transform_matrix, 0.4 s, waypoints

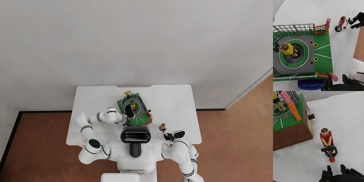R 192 -258 48, 54 38 -75, 30 -92 -25, 29. L 242 59 220, 10 -26 -96, -93 -36 0, 34. Camera -129 -25 1441, 48 2 -88, -1 -100 -2
right matrix: 0.788 0.302 0.536 0.192 0.093 -0.919 0.382 -0.258 0.608 -0.252 -0.753 0.048; gripper: 0.029
left matrix: 0.351 -0.931 0.099 0.242 -0.894 -0.365 -0.260 0.059 0.278 0.003 -0.961 0.220; gripper: 0.034

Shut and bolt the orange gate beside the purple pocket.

right matrix: 0.788 0.303 0.535 0.192 0.093 -0.919 0.383 -0.258 0.608 -0.252 -0.753 0.048
left matrix: 0.351 -0.931 0.103 0.243 -0.895 -0.366 -0.255 0.060 0.275 -0.002 -0.962 0.199; gripper: 0.032
